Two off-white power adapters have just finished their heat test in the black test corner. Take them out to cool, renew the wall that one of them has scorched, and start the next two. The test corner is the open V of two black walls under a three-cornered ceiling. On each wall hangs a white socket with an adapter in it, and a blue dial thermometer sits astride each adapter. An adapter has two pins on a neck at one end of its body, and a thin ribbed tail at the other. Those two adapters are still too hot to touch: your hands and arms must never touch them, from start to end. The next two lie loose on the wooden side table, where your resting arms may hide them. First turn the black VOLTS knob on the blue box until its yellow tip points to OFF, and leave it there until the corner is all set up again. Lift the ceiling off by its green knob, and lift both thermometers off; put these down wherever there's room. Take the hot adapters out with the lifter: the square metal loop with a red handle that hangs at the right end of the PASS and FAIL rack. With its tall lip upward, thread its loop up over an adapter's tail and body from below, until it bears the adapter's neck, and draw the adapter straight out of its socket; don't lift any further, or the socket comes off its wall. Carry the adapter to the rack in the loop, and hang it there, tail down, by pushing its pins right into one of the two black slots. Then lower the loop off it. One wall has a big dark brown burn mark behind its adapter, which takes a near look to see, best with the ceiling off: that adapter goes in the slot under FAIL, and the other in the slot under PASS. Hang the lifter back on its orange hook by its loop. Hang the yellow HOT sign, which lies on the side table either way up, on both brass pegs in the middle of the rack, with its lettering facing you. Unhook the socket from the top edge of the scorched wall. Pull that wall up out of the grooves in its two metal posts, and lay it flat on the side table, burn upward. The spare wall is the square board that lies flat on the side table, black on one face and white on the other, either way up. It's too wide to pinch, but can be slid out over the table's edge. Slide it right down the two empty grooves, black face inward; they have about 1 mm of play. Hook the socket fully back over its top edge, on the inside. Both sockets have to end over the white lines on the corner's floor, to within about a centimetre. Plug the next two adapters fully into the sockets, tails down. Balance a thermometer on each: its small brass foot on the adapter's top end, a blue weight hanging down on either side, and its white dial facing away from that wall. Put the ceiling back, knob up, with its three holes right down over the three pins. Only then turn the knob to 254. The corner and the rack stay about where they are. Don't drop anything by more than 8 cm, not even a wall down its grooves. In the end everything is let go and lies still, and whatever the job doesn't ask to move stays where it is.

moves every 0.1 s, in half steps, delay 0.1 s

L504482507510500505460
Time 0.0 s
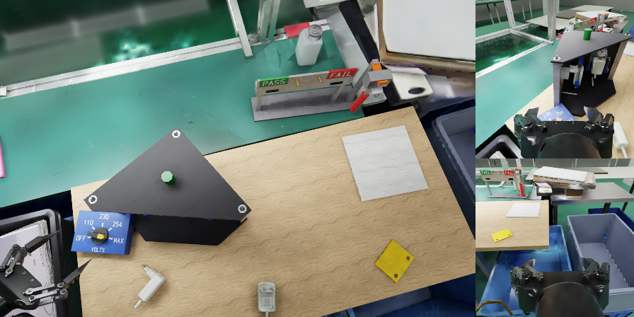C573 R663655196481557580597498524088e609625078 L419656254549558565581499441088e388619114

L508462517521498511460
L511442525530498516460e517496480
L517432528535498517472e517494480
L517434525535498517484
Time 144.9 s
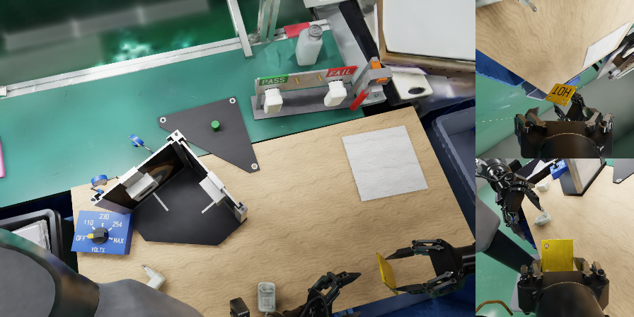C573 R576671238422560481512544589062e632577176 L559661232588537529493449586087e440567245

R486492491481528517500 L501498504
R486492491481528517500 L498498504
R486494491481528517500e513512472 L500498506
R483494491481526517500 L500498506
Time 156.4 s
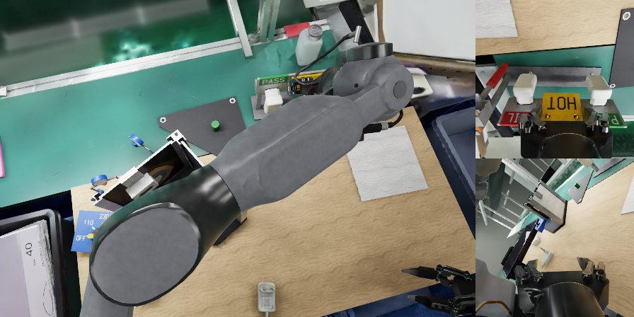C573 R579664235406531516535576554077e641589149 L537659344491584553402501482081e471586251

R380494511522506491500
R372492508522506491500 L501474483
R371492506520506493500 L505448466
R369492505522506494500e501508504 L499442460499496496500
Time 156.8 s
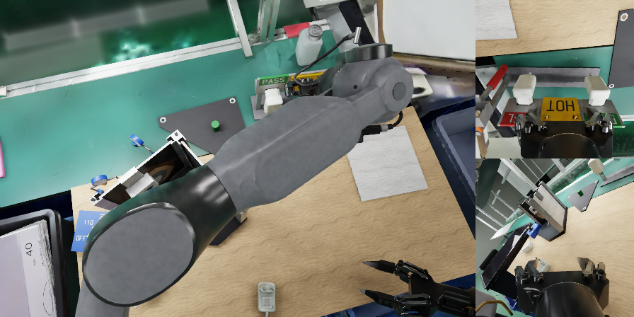C573 R560665238410535526543566561077e642590144 L537658343492585553402501483087e470585251

R371496503522506491500e500504521 L492454461499492493500
R371498500520506493500 L474476465496488490500
R370496502520506493500 L468488464495488486500e446468494
R371502500519506491500 L450494462494480481500e425466492
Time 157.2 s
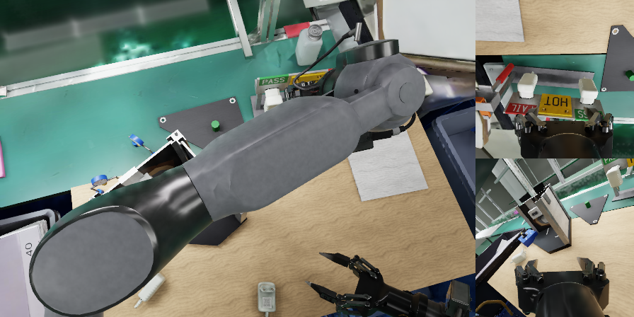C573 R533665243416536541554549568077e641590151 L535649335494586551403508476087e461579250

R371502498519504491500 L440494460494476478500
R374500501519504491500 L437498454493476474500
R375498505516506491500 L439500450491476473500
R376496512516504491500 L442498450493476471500e401482474
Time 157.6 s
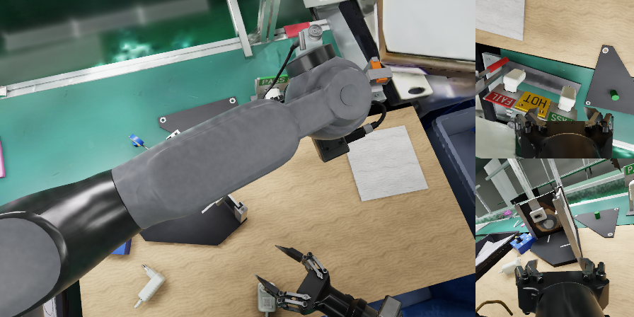C573 R509666247423536552563534570077e635588175 L522648327500589546412522457087e443575248

R377492519518504490500e419526640 L442498450493476471500e403480467
R385488534515506487500e408524628 L437496454494476476500
R388482540512504489500 L440498454493476477500
R395476554513504488500 L458500460494484481500
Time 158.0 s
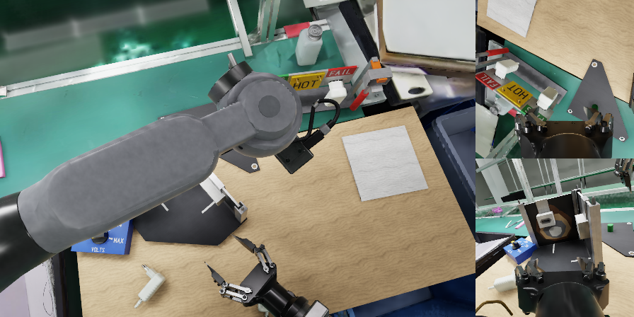C573 R485664253429537560569520570077e617591203 L509648319509590543428536440087e424574243

R402476562511506485500 L470496470497488484500
R407470567509506486500 L488498481498494491500
R411466572511506488500 L498498491e493488493
R430472563509506489500e430512536 L506498495e502486496
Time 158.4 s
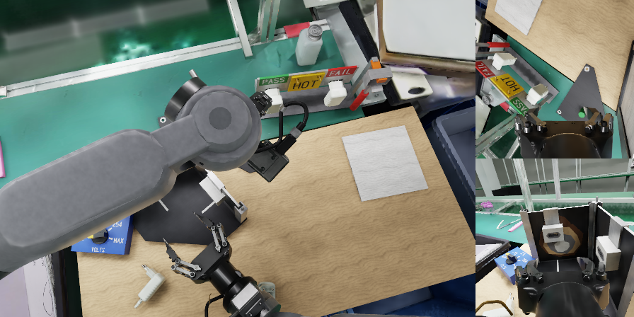C573 R467661263435540564573509568077e598590219 L504648315513590542437540434087e415576239

R445478550506504492500e451524526
R463488533503504494500 L502500496
R470490524
R485496511e491514505 L502500496
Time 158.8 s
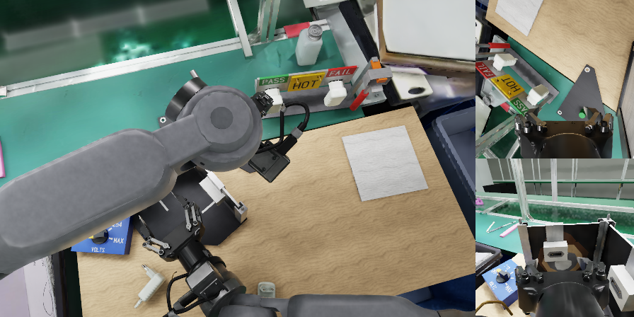C573 R455656275440541569575500566077e585592225 L504648314514590542437540434087e415575239

R496498504e501514501 L503500497
L503500497
hold
hold
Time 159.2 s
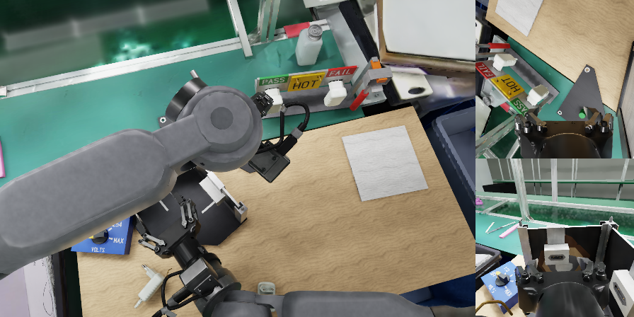C573 R454656276440541569575500566077e584594225 L504648314514590542436540434087e415575239

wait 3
R484512518501500499500
R469526534504500499500
R468528539e473546511
R476524536e485552508
R482514527
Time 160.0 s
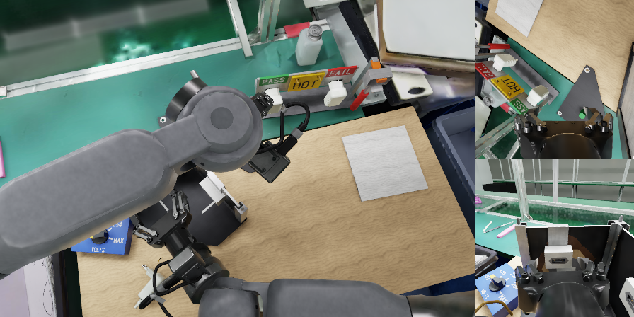C573 R449659280440540569575498566077e580598227 L504648314514590542436540434087e415575239

R484510518
R492506510
R497502503e503514500
Re504512499
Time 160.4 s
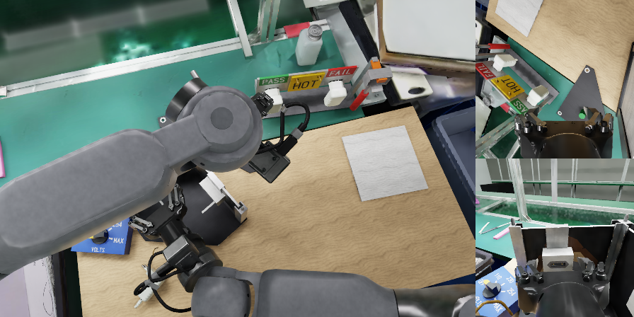C573 R446661284440540570575498566077e577603228 L504648314514590542436540434087e415575239

hold
R501500501500500500460
R501500501500500500460
R501500501500500500460
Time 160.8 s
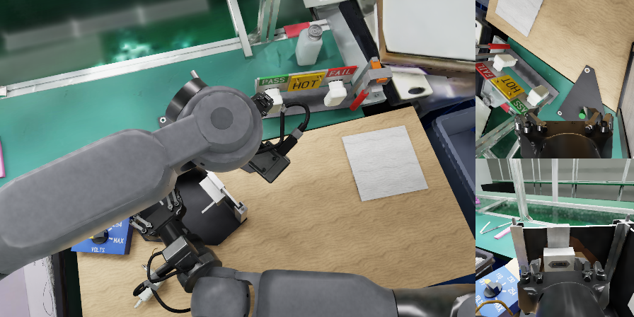C573 R446661284440540570575499566061e577604228 L504648314514590542436540434087e415575239

R500500500500500500460
R500500500500500500460
R500500500500500500460
hold
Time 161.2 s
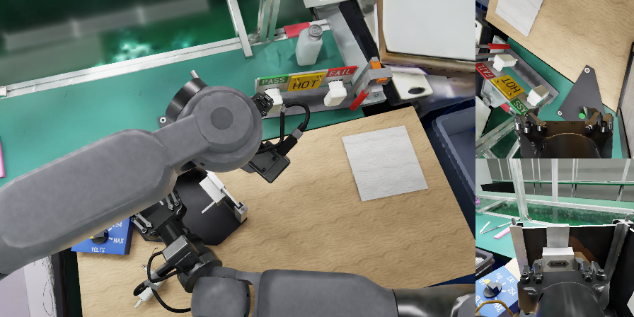C573 R446661284440540570575499566056e578604228 L504648314514590542436540434087e414575238

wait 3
R500478500 L490494498504510502494
R500456500 L480486499508520506494
R499446501 L467480503511528509488
R500450500e511498498 L466478504512532511488
R500464500e511508498 L462478502514532509488
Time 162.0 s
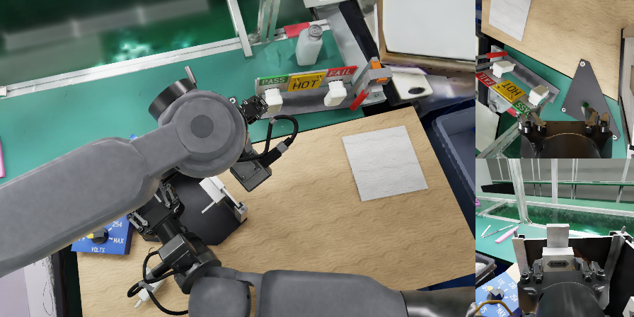C573 R446654284440540570575498566056e579601227 L500645314517588544424540449077e409574235

R499472499 L463480501514534509488
R512484478 L460480498514534509488
R530490462 L460480498514532509488
R531504456500494500490 L459482496514532509488
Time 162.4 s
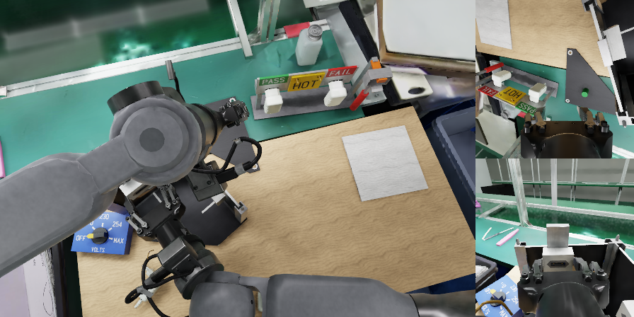C573 R448650282441540570576499565056e582602226 L493641314523585548411538474060e400576228

R523518460500492500490e539516486 L458484495514534509488
R522542464499488499490e539526484 L454486491514532509488e456510454
R518564460499482499490 L452486489514532509488e456512451
R523582457499478499490 L451488485515532511488
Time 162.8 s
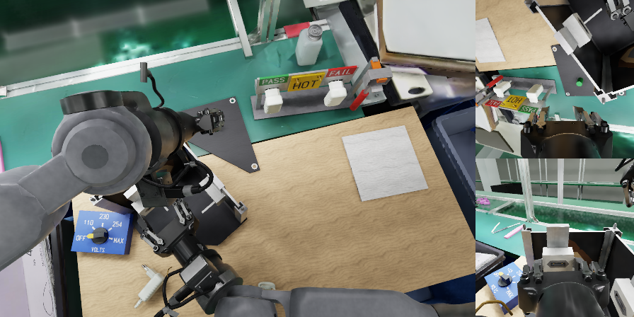C573 R453655275436540565571498571056e590605223 L485638312530582549406533502043e391579220

R527592452497474497490 L450490483517532509488
R522580461497480497490 L450494478515534508489
R517562474499486499490 L447494477515532508493
R509544483500492500490e503498497 L443496473515532508500
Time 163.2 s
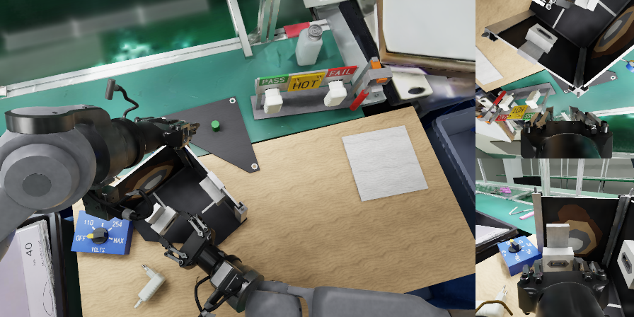C573 R457671266426541554558498581056e598608219 L475636309537578550408525530028e382583209

R509538495499496499490e497494503 L439500466517532509500
R502532496 L417508453519534512500e479430387
R501530501 L404512444521536511500e467480379
R499532499 L397522431521538508500e457530375
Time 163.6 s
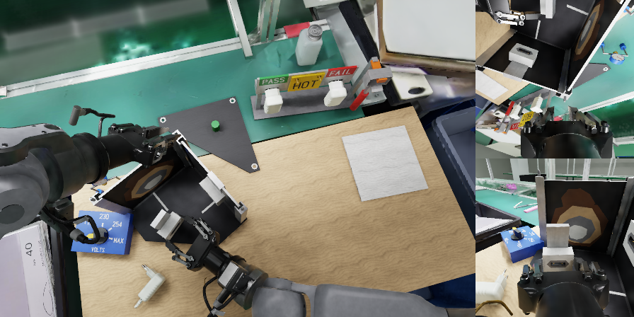C573 R459679265425542551556498583056e598609219 L465636303544575550416515552027e378575193

R497530497e485500508 L402524424521536505500e473508371
R499516499e487490509 L423524429517530504500e500462392
R500504500 L430524437512524505500e516436410
L445522460507512505500
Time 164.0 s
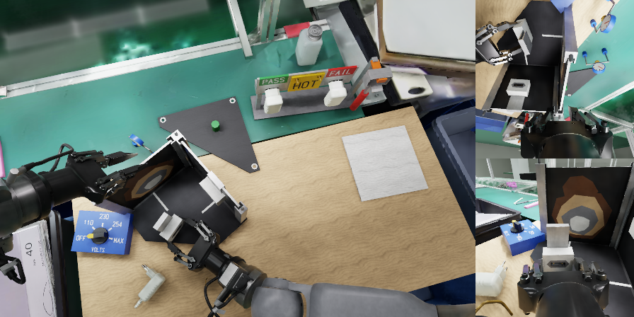C573 R459684264425542551556498583056e596610220 L450639291553570548430504571027e374572173

L466516477504506502500
L485508489
L493502498
hold
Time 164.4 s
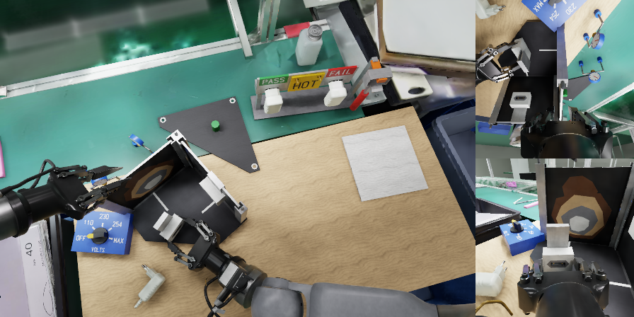C573 R459684264425542551556498583056e596610220 L444642286554569548433502574027e376567167

hold
hold
R500500500500500500518 L515518514500498503500
R500500500500500500518 L530536527
R500500500500500500515 L534540526
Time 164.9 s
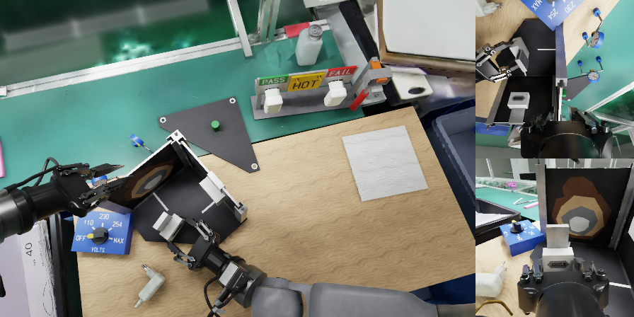C573 R459683265425542551556498583063e596610220 L446644288553570548432501574027e376569168

R500500500500500500505 L526534523499498501500
R516492491 L515524519e499512528
R532484479e526472487 L511518515e502502523
R544478471e536466481 L502510511
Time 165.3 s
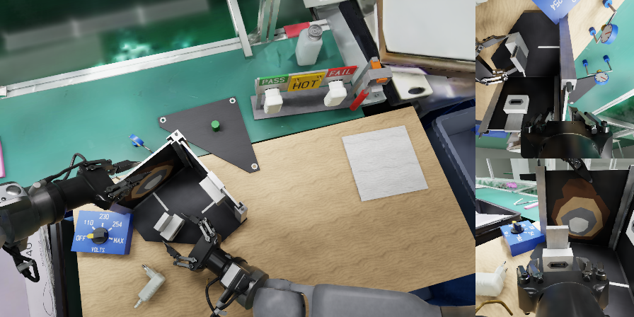C573 R461682264425542551556498583073e598608219 L451650291553570547432501574027e374575176

R544478465 L498502507
R538480471 L494500508
R528484475 L493500507
R514492485 L493500507e504486502
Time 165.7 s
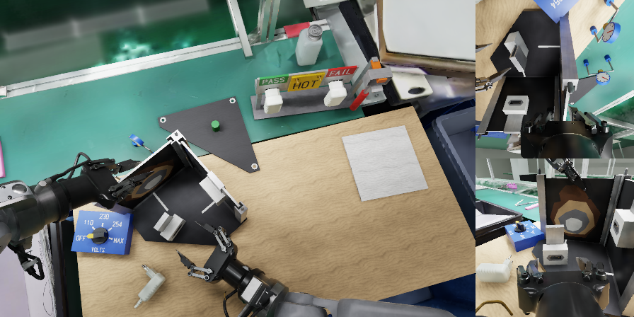C573 R469678258425542551556498583073e605603215 L452651292553570547433501574027e374574177

R505498493 L494500505e504486502
L494502505
L495500507
L495500507
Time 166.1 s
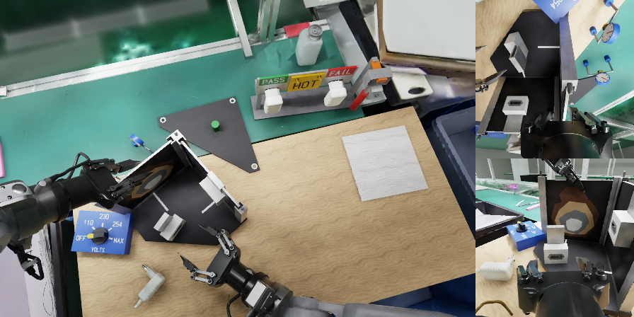C573 R470677257425542551556498583073e606602214 L452651292553570547432501574027e374573177

L494500505
L494500505
L494500505
L495500507
L495500507
L494500505
L494500505
L494500505
L494500505
L494500505
L495500507
L495500507
L496500504
L496500504
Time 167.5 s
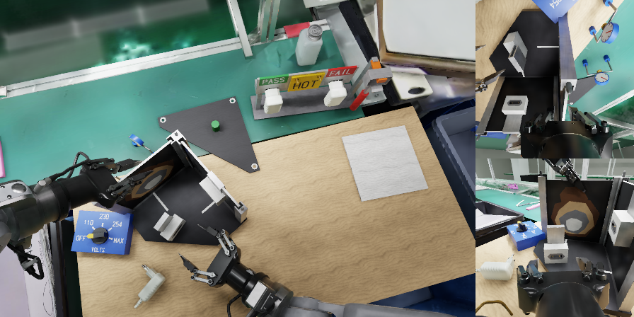C573 R470677257425542551556498583073e606602214 L452651292553570548432501573027e375573177

L497500503
L498500504
L498500504
L497500503
L497502503
L497502503
L497500503500498500495
L497500503500498500495
L497500503500500500494
L497500503500500500494
L497500503500500500494
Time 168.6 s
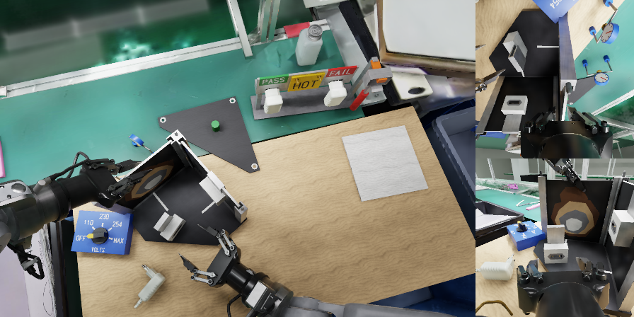C573 R470677257425542551556498583073e606602214 L452651292553570548432501573020e375573177

L499500501500500500494
L499500501500500500494
L499502501500500500494
L499502501500500500495
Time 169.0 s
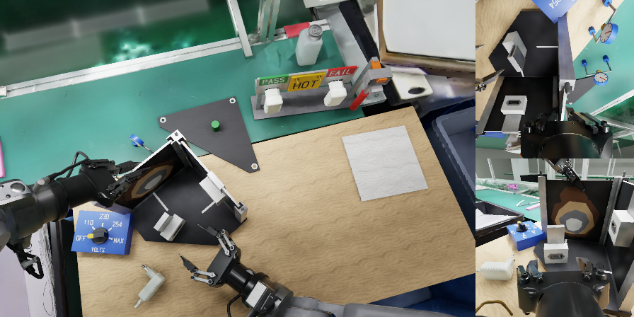C573 R470677257425542551556498583073e606602214 L451650292553570548432501573012e375573177

L499500501500500500495
L499500501500500500495
L499500501500500500495
L500502500500500500495
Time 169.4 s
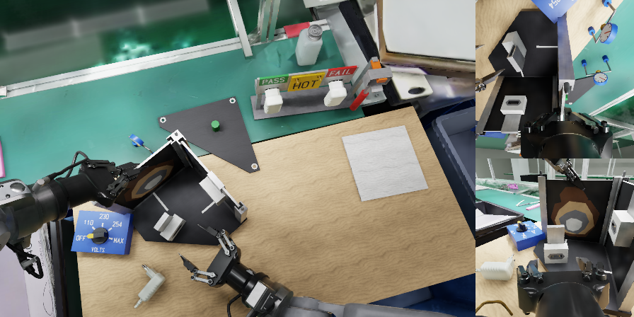C573 R470677257425542551556498583073e606602214 L451650292553570548432501573005e375573177

hold
L500500500500500500507
hold
hold
hold
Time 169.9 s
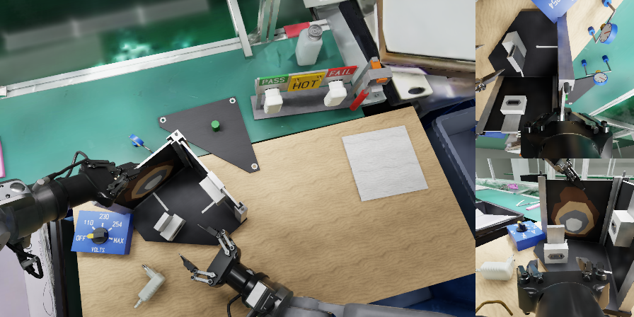C573 R470677257425542551556498583073e607601213 L451650292553570548432501573005e375573177

hold
R524482497499502501507 L500492500
R548464494497504500507 L500480500
R571446490497506500505 L500472500
R579434483497506500500 L501468501
R587432489494508497500 L503462503e513466494
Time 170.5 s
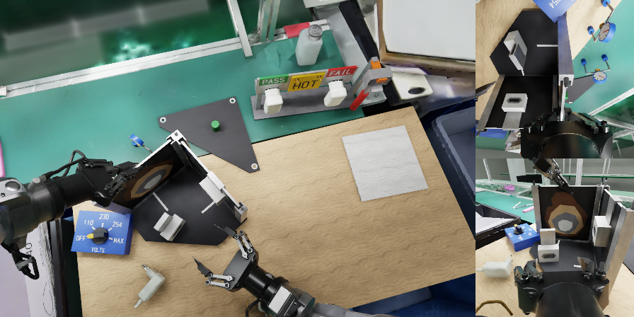C573 R482669256427543553558500581079e616595205 L451648292552571548432501573005e375571176

R587432495494510497500 L503456503e517458492
R587440507494512497500e562468398 L501448501
R587448516492512497500e552478402 L501442501
R586458536490514495500 L501434501
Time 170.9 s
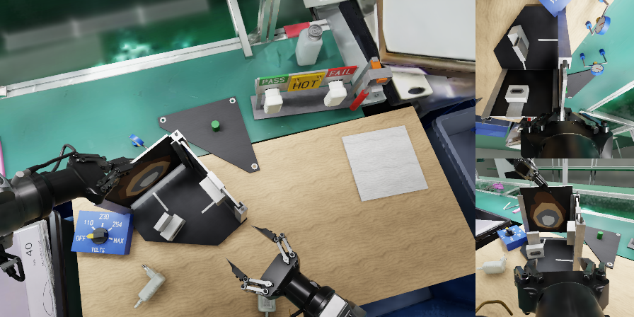C573 R501658256432548555564502577079e630586186 L451640292552571547432502573005e378565175

R584466548489514494500 L503432503e528448486
R587476561488516492500 L503432503e533440486
R593478573486520491500 L500436503
R591484577485520492500 L500438503
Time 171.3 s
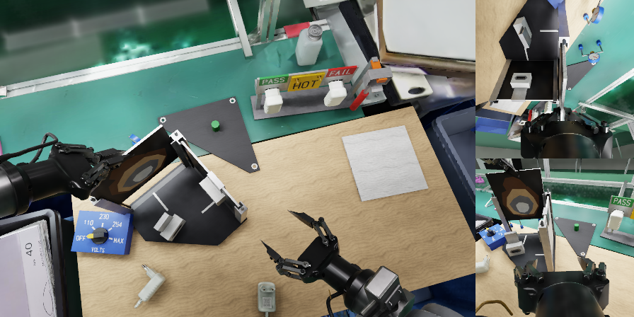C573 R518653264441558556572506569079e634582174 L451627292553571547432502573005e383556172

R589484581485520492500 L501436504e533454486
R577490571488518492500 L501440504e539448486
R559488560492514494500 L498448504
R531494531494506497500 L497472503
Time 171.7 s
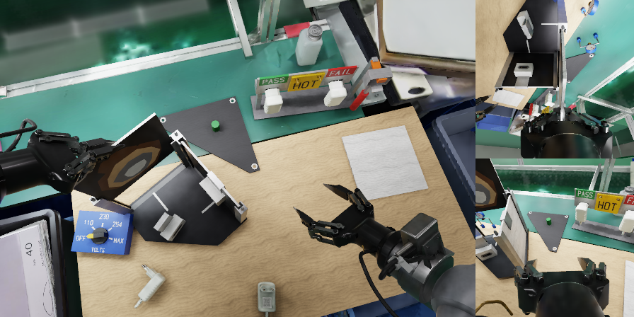C573 R535651278452567556581509559079e634578173 L451616292553571548432501573005e388549170

R511494515e493484504 L500486503e510488496
Re496486501 L501496501e509492498
hold
hold
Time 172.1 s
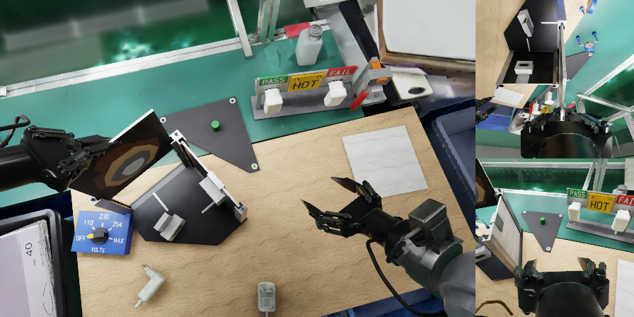C573 R537651280453569556581509557079e633576174 L451614292552571548432501573005e390546169

hold
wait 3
R523500522496508496500 L500476500501500499490
R544498543489514491500 L500454500
R567494566487520485500 L500438500e537460488
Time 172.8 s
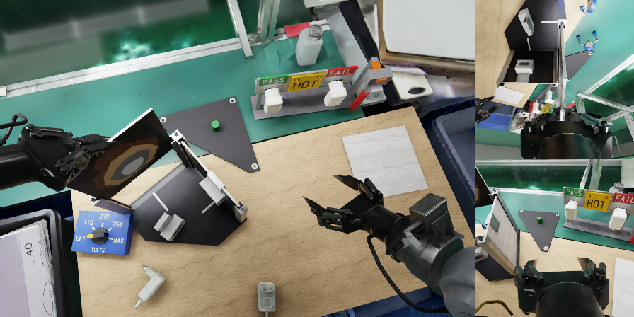C573 R540651283456571555584509554079e631574176 L451611292553570548432502573005e391545169

R579492579485524484500e450434543 L501432501e547452487
R585490585482524484500e435426548 L501434501499500501496
R593490586483524481500 L506438500494498500496
R592490587484526482500 L521432500489498494496e559454509
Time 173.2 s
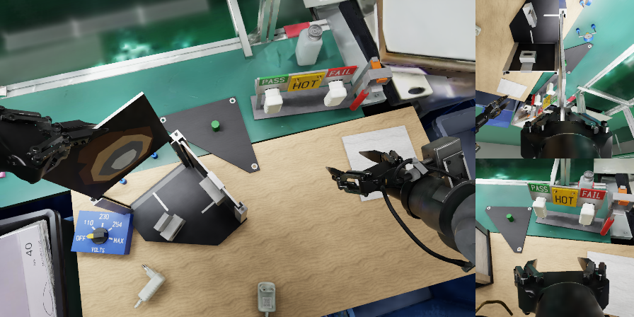C573 R555650297473582550592505540079e619562185 L452598292553570547432503573005e399538167

R589494584482526484500e356398565 L534428496483498491496e577442517
R589504581485522484500e342416570 L537444496482494489496
R593510583491520484500 L541458495482492486496
R581536569492516488500 L560472483481490479496e559466500
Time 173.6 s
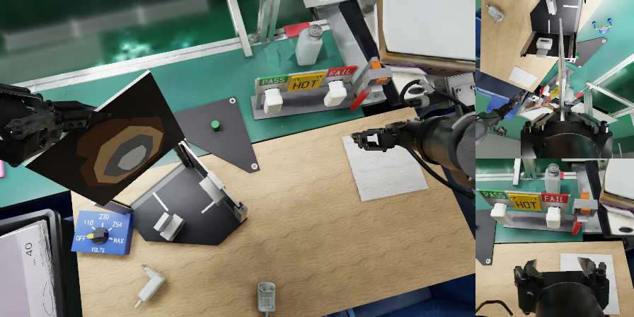C573 R570651313489590542597501525079e595549199 L460585290559570540431517570005e410529169

R566554561493512490500 L575474478480486475496e574460490
R550580549496506496500 L574494471479484476496
R540594545 L572504473479482473496
R534604534500502503500 L577508469480482472496e571472477
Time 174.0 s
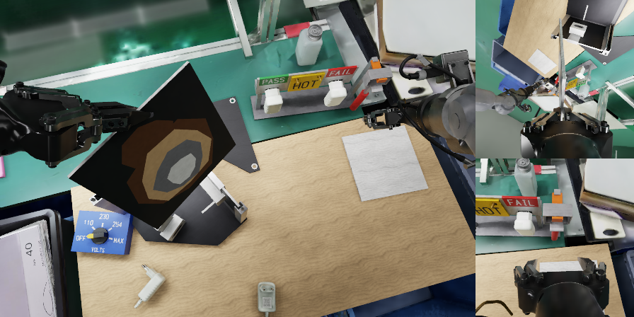C573 R581663325495592540598497519079e581556212 L476578286568562538430541559005e421523168

R528602531 L578510467482484474496e581472473
R521582524500500503500 L575516467480482475496
R517562519e520562519 L574518468479482473496
R513542515501500501500e518546511 L577524466480482472496
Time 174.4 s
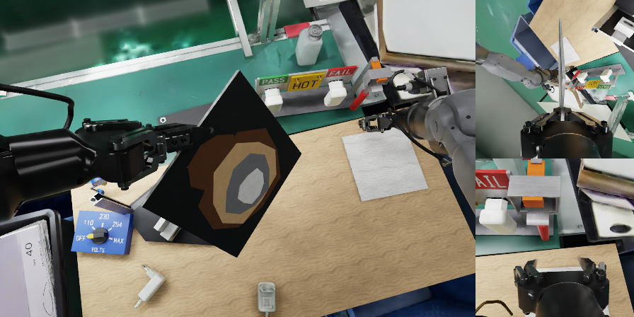C573 R585680330494592539598499519079e583570219 L491577282576552540435560546005e433519163

R508532509 L577532466480482472496e511500474
R503518503 L577548463480484475496e491504481
R501508501 L583552458482486471496
L579578459482486474496
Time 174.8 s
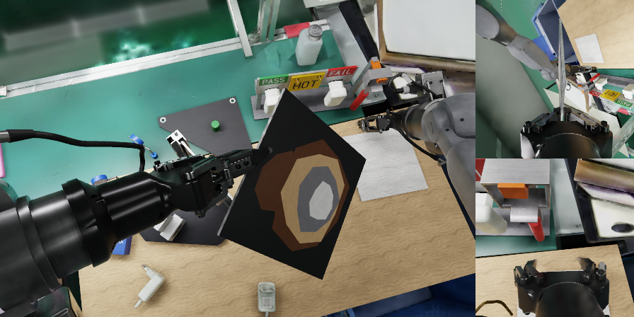C573 R587686332493591540598499518079e585577221 L510581276581537546447581527005e438518160

R499504499 L573602458480486478496e480502537
R499506496 L560618462483490481496e450508572
R499506496 L552624462485494484496
R499506496 L538628468486496488496
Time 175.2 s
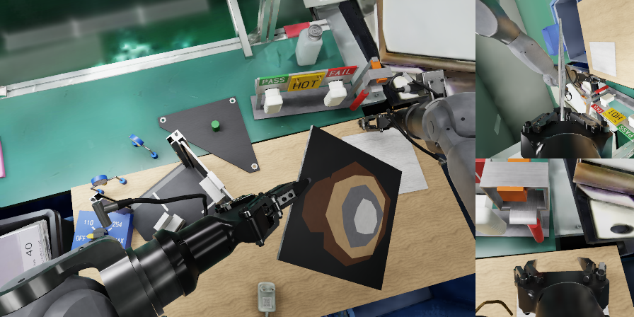C573 R587686333493591541598499518079e585577221 L523598272581528552459590515005e436519169

R500504497 L529632469488498492496e480528645
R499504499 L517632477489498494496e475546657
L514628477492500494496
L511632479493500498496
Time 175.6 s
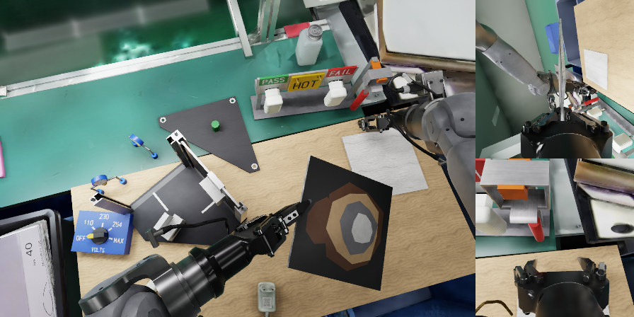C573 R587686332493591540598499519079e585577221 L527619269581525554464593510005e434523193

L510634478492500500496
L508630479492500497496e511608646
L508626485494500497496e510624634
L508614488494500497496
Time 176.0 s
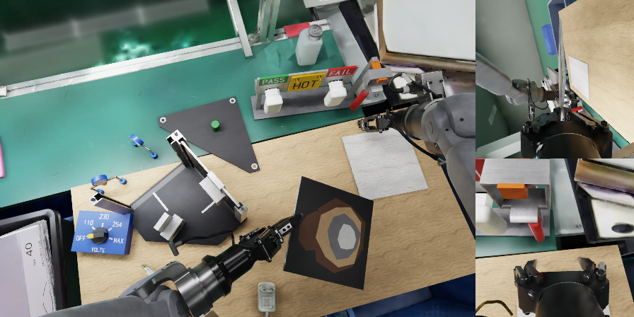C573 R587687332493591540598499519079e585577221 L529647267580525554466594508005e439542226

L509602486494500497496
L506574489
L503554492e521554535
L503540497e519540524
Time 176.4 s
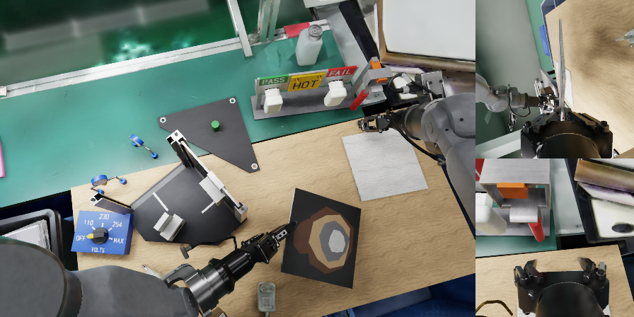C573 R587687332493591540598499519079e585577221 L529665265580525555467594506005e442562243

L502540496
L502536496
L504534496
L504532496
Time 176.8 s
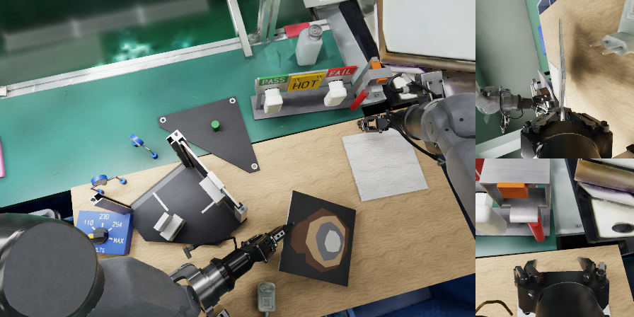C573 R587687332493591540598499519079e585577221 L529673265580525555467594506005e445570247

L503530497
L502516496
L503504494
L503498494
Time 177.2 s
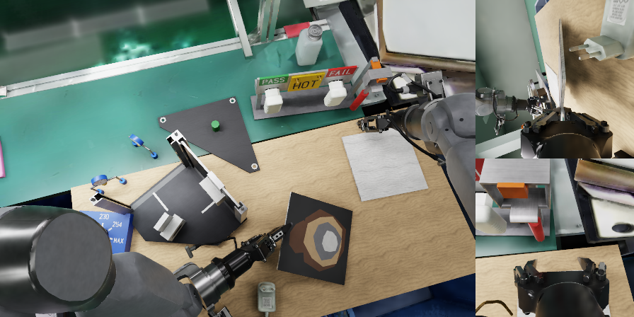C573 R587687332493591540598499519079e585577221 L529678265580525555467594506005e445575249

L503498494
L504498496
L504498496
L503498494
L502500496
L502500496
L502498496
L502498496
L502498496
L502498496
L502498496
L502500496
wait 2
L501500499500500500540
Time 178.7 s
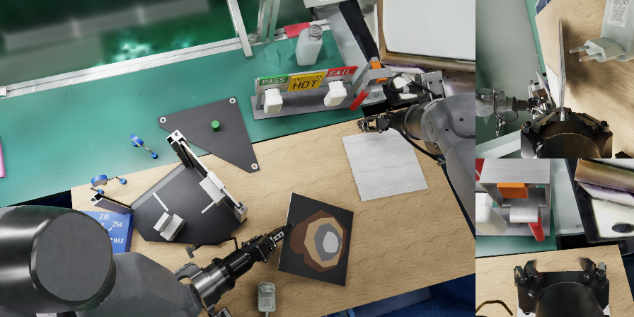C573 R587687332493591540598499519079e585577221 L530678265580525554467594506005e445575249

L503500497500500500540
L500510500489500502540
L497520503474496504524
L494522505471494507511
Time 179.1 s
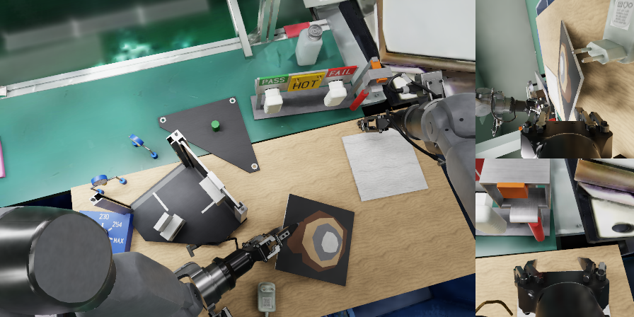C573 R587687332493591540598499519079e585577221 L530679265580528553467594500049e446574248

L496520504474496507500
L498522504474496507500
L497522506474496507500
L498510504484498503500
